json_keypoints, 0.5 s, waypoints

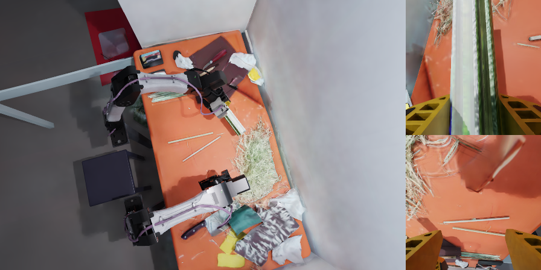R 383 -148 135, 1 27 -96, -99 -14 -5, 67. L 513 151 89, 46 -41 -79, -88 -30 -36, 43. Camera 340 -128 1067, 5 18 -98, 96 -27 0
{"right": {"points": [380.9, -179.9, 250.9, 425.6, -141.8, 137.5, 339.5, -153.8, 133.0]}, "left": {"points": [457.1, 199.8, 182.9, 485.1, 141.2, 77.3, 540.5, 160.3, 100.1]}}

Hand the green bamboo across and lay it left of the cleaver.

{"right": {"points": [399.9, -146.3, 254.9, 444.0, -110.2, 140.5, 355.8, -109.4, 140.7]}, "left": {"points": [365.1, 129.7, 187.1, 396.3, 59.6, 94.3, 414.8, 60.4, 102.0]}}
